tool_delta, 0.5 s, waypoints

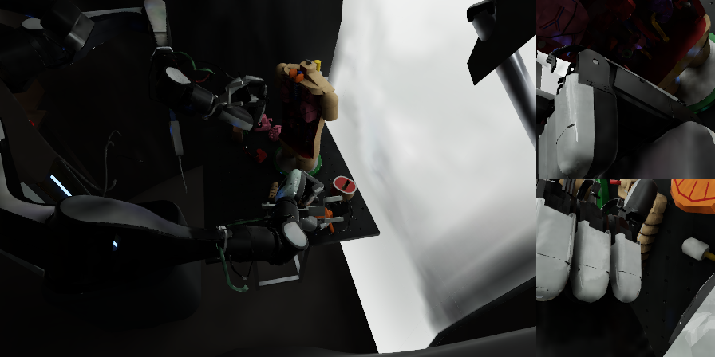R 119 575 388, 25 97 6, 18 2 -98, 52, tips 50 118 76, 54 42 81, 28 80 14, 41 79 -2, 54 79 -14. L -24 385 658, 40 -6 91, 58 79 -20, 0, tips 39 -86 69, 38 -59 71, 23 -73 15, 37 -72 0, 52 -72 -12. Camera 630, -1 76 65, 100 2 0

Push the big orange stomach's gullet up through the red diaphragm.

R500500512501501501471t501494499i500505499 L500500500t500500500i500500500l500500500
